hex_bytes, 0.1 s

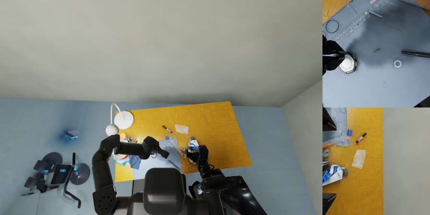R 257 1154 272, -9 62 78, 99 1 11, 107. L -35 1350 285, 2 100 -1, -52 0 -85, 5. Camera 1391, 2 89 45, 100 -2 0

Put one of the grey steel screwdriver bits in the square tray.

80080080080080080000085B6D480F81381071DFFF
